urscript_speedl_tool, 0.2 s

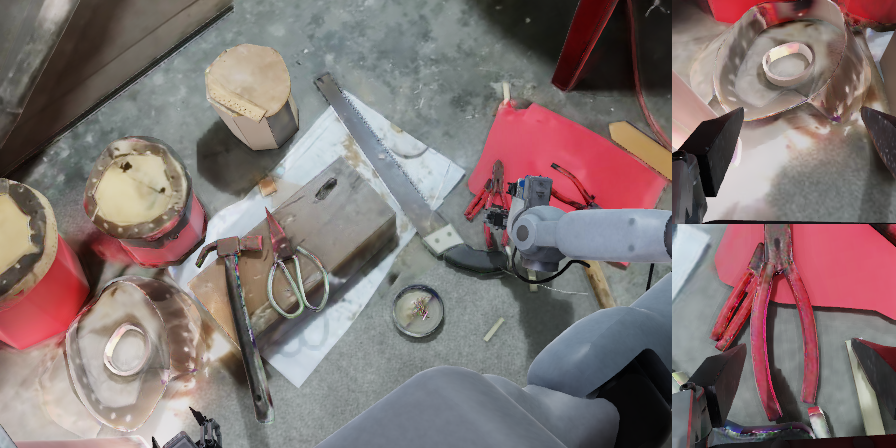R 347 1392 498, 3 91 42, 99 2 -11, 71. L -271 1255 80, -51 60 61, 77 0 64, 74. Camera 1452, 0 95 33, 100 0 0

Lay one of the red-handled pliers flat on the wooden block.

speedl(in_tool([0.000, -0.029, 0.052, 0.38, 0.11, 0.12]), a=5) # right
rq_move(75) # right
speedl(in_tool([0.000, 0.000, 0.000, 0.00, 0.00, 0.00]), a=5) # left
rq_move(67) # left
